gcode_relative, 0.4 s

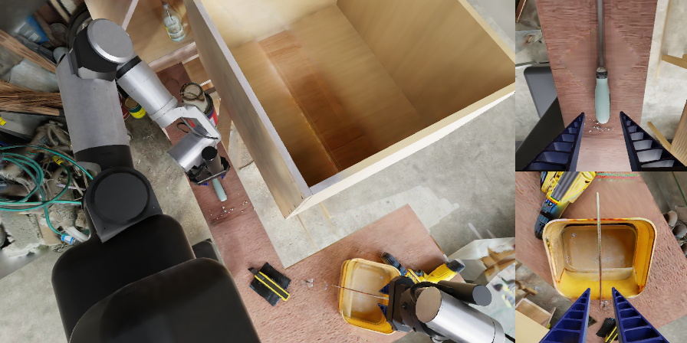R 442 -227 147, 0 0 -100, -62 -78 0, 30. L 167 300 79, 0 0 -100, 100 -1 0, 48. Camera 188 19 985, 13 26 -96, 90 -44 0

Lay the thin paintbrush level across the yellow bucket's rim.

M2
